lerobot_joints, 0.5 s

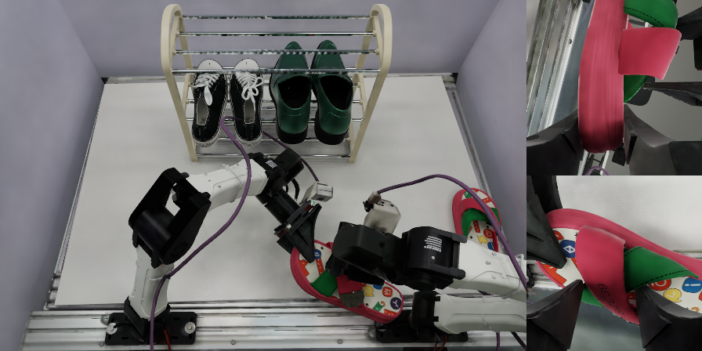R joints 72 56 55 -66 22 79, 93 -114 172, 46 23 -85, -12 -94 -32, 56. L joints -45 115 79 -52 71 -7, 125 -48 140, -66 -68 -33, -17 -29 94, 31. Camera -144 44 952, 50 0 -87, -1 -100 -1
{"right_j1.pos": 72.2, "right_j2.pos": 56.1, "right_j3.pos": 55.2, "right_j4.pos": -65.9, "right_j5.pos": 21.8, "right_j6.pos": 79.3, "right_grip.pos": 63, "left_j1.pos": -45.0, "left_j2.pos": 115.4, "left_j3.pos": 79.4, "left_j4.pos": -52.0, "left_j5.pos": 70.6, "left_j6.pos": -7.0, "left_grip.pos": 35}

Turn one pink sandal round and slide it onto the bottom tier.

{"right_j1.pos": 63.8, "right_j2.pos": 55.9, "right_j3.pos": 52.7, "right_j4.pos": -57.4, "right_j5.pos": 10.1, "right_j6.pos": 54.4, "right_grip.pos": 17, "left_j1.pos": -43.4, "left_j2.pos": 98.5, "left_j3.pos": 49.3, "left_j4.pos": 1.4, "left_j5.pos": 64.7, "left_j6.pos": -46.9, "left_grip.pos": 0}
